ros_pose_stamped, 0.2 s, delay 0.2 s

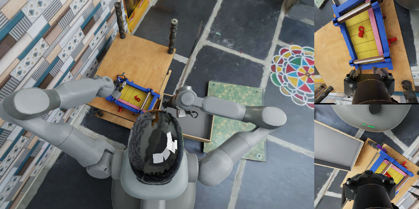R 359 -21 489, 21 32 -92, -30 92 25, 0. L 456 280 476, 44 2 -90, -75 57 -35, 34. Camera -41 0 1533, 36 2 -93, 9 -100 2
right_pose: {position: {x: 0.3588, y: -0.0214, z: 0.4887}, orientation: {x: -0.133, y: 0.972, z: 0.147, w: 0.128}}
right_gripper: {position: 0.0000}
left_pose: {position: {x: 0.4559, y: 0.2804, z: 0.4764}, orientation: {x: -0.456, y: 0.861, z: -0.095, w: 0.203}}
left_gripper: {position: 0.0339}

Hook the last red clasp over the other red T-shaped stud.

right_pose: {position: {x: 0.3586, y: -0.0209, z: 0.4888}, orientation: {x: -0.134, y: 0.972, z: 0.147, w: 0.128}}
left_pose: {position: {x: 0.4449, y: 0.2215, z: 0.4773}, orientation: {x: -0.406, y: 0.899, z: -0.031, w: 0.164}}
left_gripper: {position: 0.0344}
